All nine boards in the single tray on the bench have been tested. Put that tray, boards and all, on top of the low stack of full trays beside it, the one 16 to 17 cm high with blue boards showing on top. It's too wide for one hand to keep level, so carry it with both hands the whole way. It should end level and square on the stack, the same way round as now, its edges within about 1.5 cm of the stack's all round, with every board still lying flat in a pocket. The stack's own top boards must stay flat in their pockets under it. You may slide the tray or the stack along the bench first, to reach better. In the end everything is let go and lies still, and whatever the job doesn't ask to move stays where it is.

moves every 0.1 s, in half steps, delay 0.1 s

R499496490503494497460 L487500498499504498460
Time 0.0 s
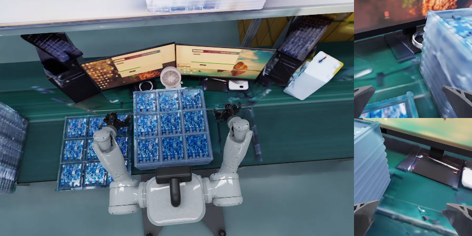C570 R563785372475558578594496533080e559781254 L413785360517557580598499479079e433781244

R497492482505486494460 L474498496497508499460
R498488465508478491461 L450498495494512500461
R496482455512472490480 L441496493491518499480
R494478445514466491492e523494459 L433500494488520502492
R490472442515462495500e528490462 L435502493484524503500
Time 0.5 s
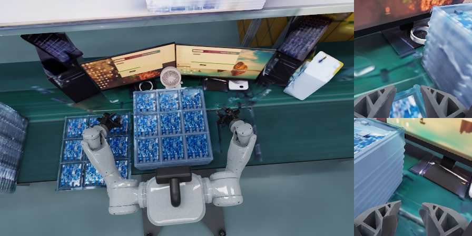C570 R559780363460552575583486554027e564779248 L403785358529562573594496466027e418776247

R485466440512462498500 L444506494479526507500
R483464440511462501500 L451506496478524509500
R474456443509462503500 L464508499478526511500e405422519
R468454445506464505500e564472478 L468508499476526512500e412416521
R456450447502464506500e574464481 L469516495474526517500
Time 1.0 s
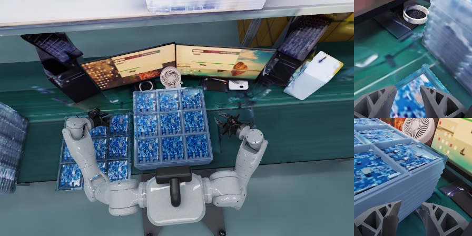C570 R552768348433542561560482578027e572776244 L392786357539577551583494445027e396760254

R451456444499464503500 L479512498478526517500
R436450449497464503500 L482510502479526519500
R429444453495466504500e557468520 L486508502479526519500e463424543
R417442455494468502500e563462527 L485506500479526519500e466420540
R410454455491468497500 L483510499480526523500
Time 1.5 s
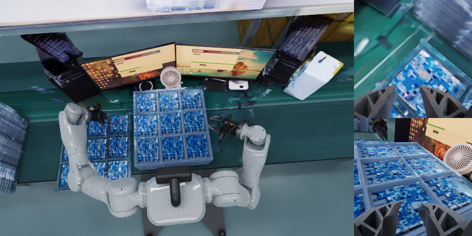C570 R537756336417541539537487592027e585769245 L389789357536589528570494429027e386745263

R398454456492470494500 L487508500480526523500
R393452460492474494500e542464567 L492506500482526522500
R385458460493476492500e541458579 L489504499482526524500
R385470460492478488500 L491504499482526524500
R379474460492478488500 L491502499482526524500
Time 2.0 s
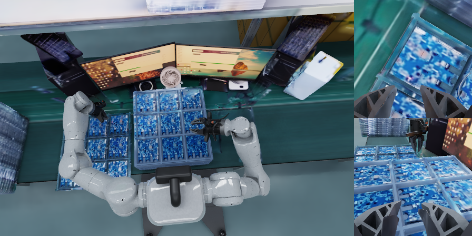C570 R508745324414549513513497599027e596758264 L387791356520598504551493414027e384727276

R375476461494480487500 L492502500482528524500
R371482463495484485500e542364629 L489500499482526524500
R376502465493488477500e519342643 L489500497482526524500
R368518466494490473500e473342655 L486498494480526523500
R362526467495492470500e425358657 L481496491477524522500
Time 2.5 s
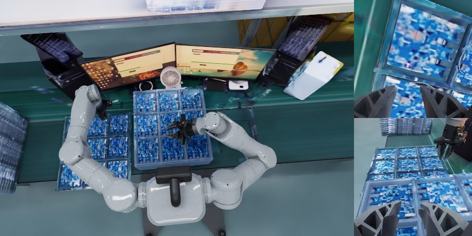C570 R478742316417556498501505600027e593739293 L386792356499599485530486406027e389715287

R360536468498492467500e384380647 L464492484474518518500
R362542467501490468500e356406624 L451490476471514515500
R375546468504490474500 L425492462476506512500
R382550470502494479500 L409496455479502507500
R387562466500494479500e355468539 L399508445489498504500
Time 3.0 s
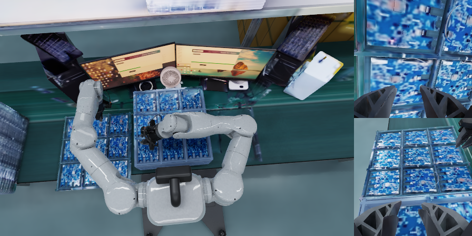C570 R448751309431573494498507600027e568721318 L377792350490594467520470407027e397707296

R392568469502496479500e358462523 L393512445496500508500
R399580473506496477500 L407524443506500505500
R403588471506494479500 L419532450513504507500
R412600473507496481500 L433534452516508505500
R418608471505496482500e380496470 L441534458519508507500
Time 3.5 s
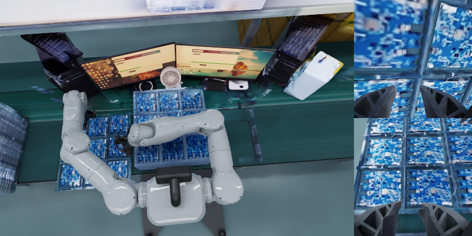C570 R421770302446584494495504600027e533717321 L352797337483594470519474405027e390706288

R426616471503496484500e389498461 L446534462522510510500e457478428
R436622482508496485500 L451534465523512512500e462484426
R452618481505498488500 L460530464518512511500
R462610478503498491500 L470528472517512507500
R476584484503500495500 L480520481514510504500
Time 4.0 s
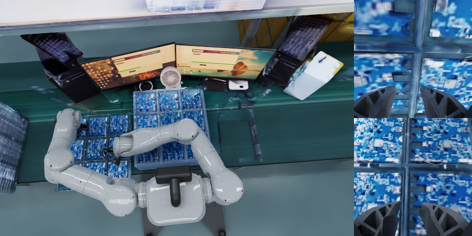C570 R405798297456590496493501600027e509721312 L339806329471595491511494401027e379703271

R484560488501500496500 L485516486509506503500
R492532496e483506484 L494506494
R497510499
hold
hold
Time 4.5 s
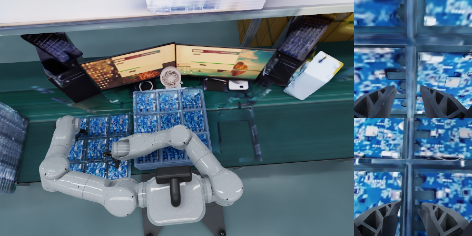C570 R402809295458591497492500600027e502725307 L336808327469595498507500400027e377704264

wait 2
R501504497 L502504499
R502508493 L502508499
R501510491 L504512499
R503512489 L506510498
R501512491 L504510499
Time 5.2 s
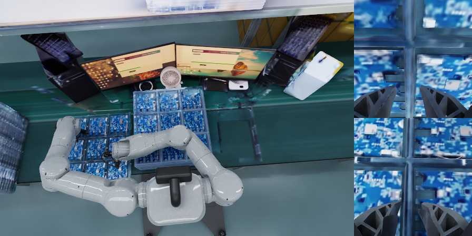C570 R402810294458591497493500600027e502726306 L337810326469595497507500400027e377705264

R500514494 L503512501
R501514496 L500514500
R499510498 L501508502
R499510498 L501508502
R499512498 L501510504
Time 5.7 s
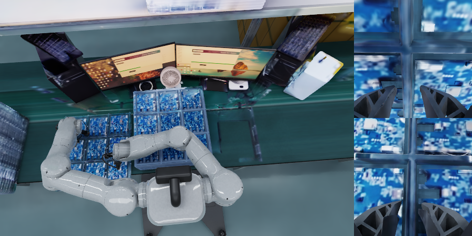C570 R402812294458591497492500600027e502727306 L337812326469595497507500400027e377705265

R501514497 L501512502
R501508496 L499508503
R500500500 L500500500
L500500500
hold
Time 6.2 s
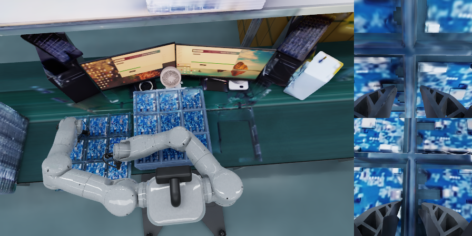C570 R402814294458591497492500600027e502728305 L337813326469595498507500400027e378706266

hold
R500502500500500500474 L500502500500500500474
R500502500500500500474 L500502500500500500474
R501502497500500500487 L502502499500500500487
R500502500500500500495
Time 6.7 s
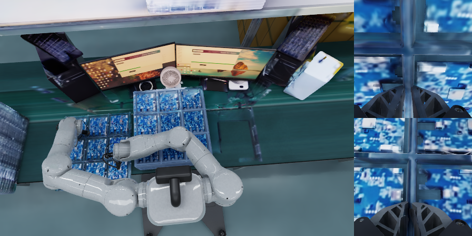C570 R402814294458591497492500600006e502728305 L336813326469595498507500400006e378706266

R500502500500500500495 L500502500500500500496
R500502500500500500495 L500502500500500500495
R500488500 L500488500
R500474500 L500474500
R500450500 L501450502
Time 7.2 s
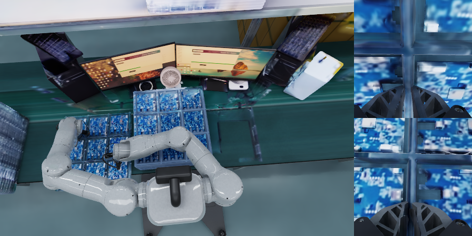C570 R403812293459591496492500600006e503727306 L337812325469595497507499400006e377705264

R497432505 L498432507
R496408508 L497408511
R497390509 L498392513
R497372516 L500374521
R498362520e511418515 L501362525e496496472
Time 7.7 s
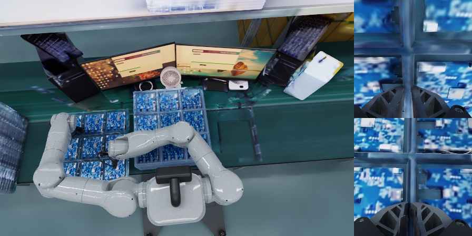C570 R403790294460591496492501600006e506716310 L337790325469595495507497400006e376701258

R508360531e519398515 L511360536e500488492
R517364543 L521364548506500500496
R545384557 L548384559
R569404567e580402521 L571404566
R596440566e603426527 L595442565
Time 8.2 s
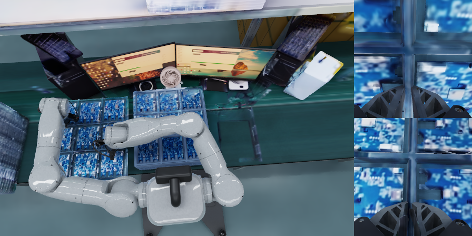C570 R410763302459591495492502600006e514698314 L344763334469595496508498400006e377695259

R613466566 L609468562503500501495
R622488554503498501495 L620492549
R624498547 L620500542e534460548
R625504539e625476499 L622508535501500502496e538460549
R624506535e624472487 L621508532
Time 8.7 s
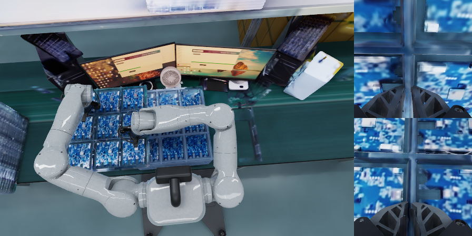C570 R443759316459591496491500600006e547689318 L377758348469595497510500400006e386685273

R628508534501498502495 L626510528
R629510531 L625512524500500500496
R629510525 L628514521
R628510521500500500495e613486446 L627512519e559476555
R629510518e608488435 L629512517e565476553
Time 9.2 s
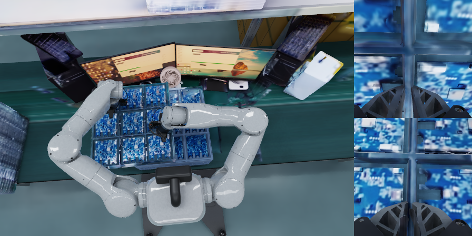C570 R476763323459591494489501599006e577687310 L409763353470595496511499401006e397681287

R629508518 L626510513501500502495
R626508515503500501495 L625510511
R623508512 L623510510
R607506508 L607508508502500499495
R595504508 L595508508e570490531
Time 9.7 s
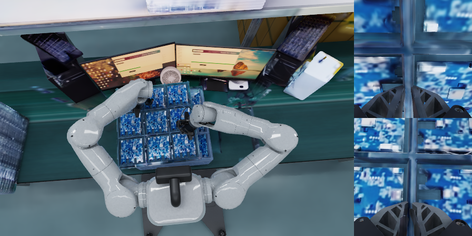C570 R508766325459591494488501599006e599689293 L440766355469595495512499401006e413678299

R576502508 L576506508e563486522
R559500507e538536453 L559500507
R540498506e525530467 L540500506
R526500504 L527502506
R511498503 L514500504e523488501
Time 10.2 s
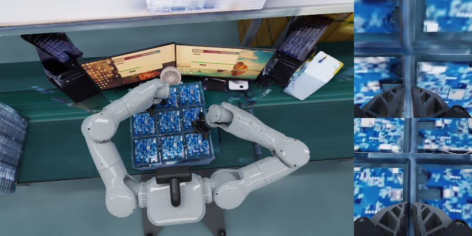C570 R522768326459591495488501599006e608695283 L454768356469595495512499401006e424678304

R503496503 L505496503e516486497
R497494505 L497492503
R499494504 L499494503
R499494504 L499494503
R499494504 L499494503
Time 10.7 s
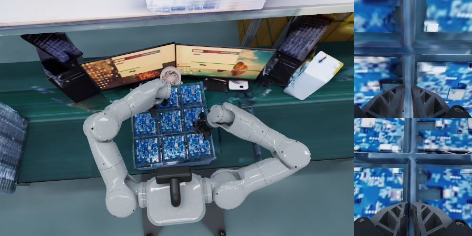C570 R523768326459591495488501599006e609696281 L455768356469595496512499401006e427676304

R499496503
hold
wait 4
R498510501 L499510503
R496520501 L499520503
R497524499 L498526501
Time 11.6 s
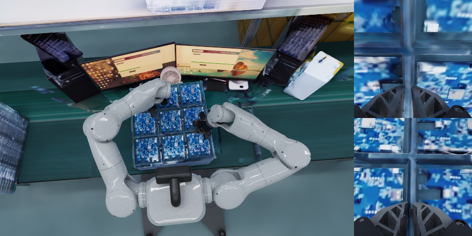C570 R522769327458591496489499599006e609696282 L455769357469595497512500401006e427676304

R499524498 L500524500e518496503
R501520497 L502518499e521488500
R501516497 L500510500
R501510497 L500506500
R501508497 L502504499
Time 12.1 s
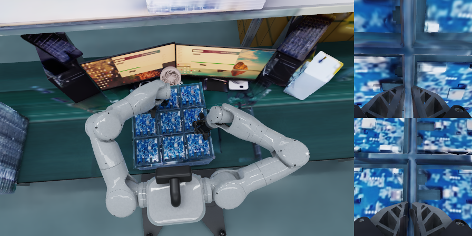C570 R522772327458591496489500599006e609697282 L455772357469595496512500401006e429676304

R501506497 L502504499
R499506498 L502504499
R499506498 L502504499
R501506497 L500504500
R501504497
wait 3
R499500498498500501516 L502500499500500500516
R499500498498500501516 L502498499500500500516
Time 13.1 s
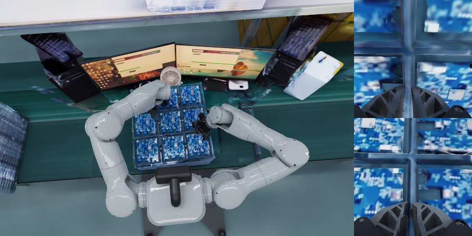C570 R522772327458591496488500599007e609697282 L455772357469595496512500401007e429676304

R501486497500500500512 L500486500500500500513
R500472500 L500472500e519470486
R505448503502500499540 L494450500500500500540e518456478
R512432505503500501540 L480434504503500503540
R520430511503500503540 L473434502503500501540
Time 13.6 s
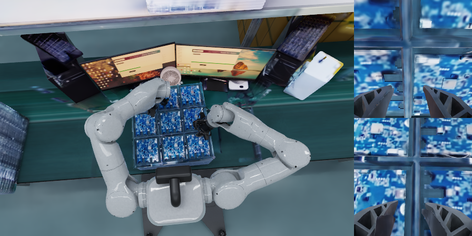C570 R523766326459591494488501599044e609696281 L454766356469595496512499401044e431671302

R529434512503502501525 L468438499500500500525
R526452511503502501512 L470456499500498500513e504466472
R520466511 L475470499e509470476
R510482505 L482484502
R502490506 L494494500
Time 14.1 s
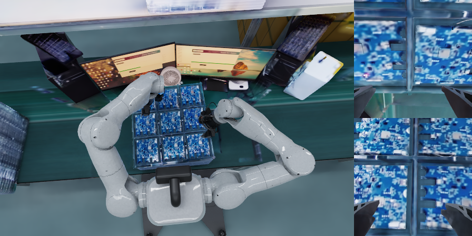C570 R529755327458591494488501599078e611696276 L448754356469595496512500401078e431663296

R499494503
R501494502
R501494502
R499494503
R499496503
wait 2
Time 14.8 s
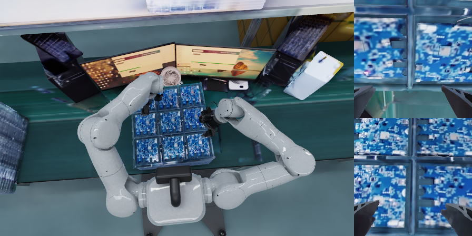C570 R529755327458591495488500599078e611696276 L448754356469595496512500401078e431663295

hold
hold
hold
hold
hold
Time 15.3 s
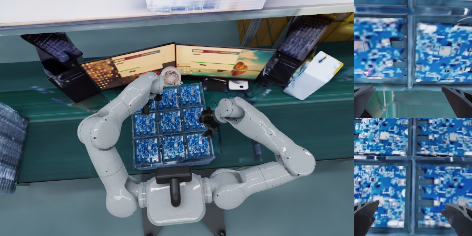C570 R529755327458591495488500599078e611696276 L448754356469595496512500401078e431663295

hold
hold
hold
hold
hold
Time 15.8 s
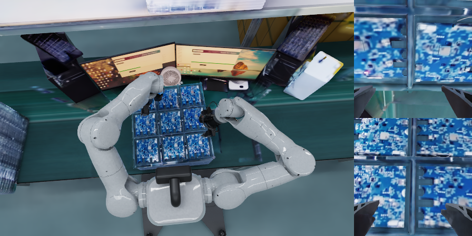C570 R529754327458591495488500599078e611696276 L448754356469595496512500401078e431663295

done
